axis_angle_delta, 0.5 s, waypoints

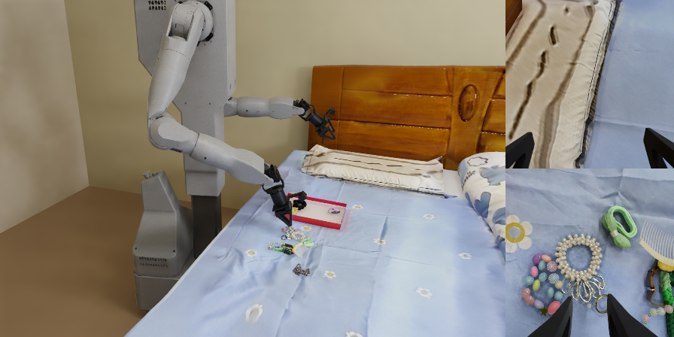R 411 -314 82, 39 -1 -92, -2 -100 0, 29. L 597 287 286, 77 7 -63, -3 -99 -15, 89. Base. Camera 465 -1918 893, -12 93 -34, 99 12 0

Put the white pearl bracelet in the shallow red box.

right position: 2.6 -1.3 -3.8; rotation: -0.73 0.67 0.12 0.5; gripper: 2.8
left position: -0.1 0.0 0.0; rotation: -0.43 -0.72 -0.55 0.1
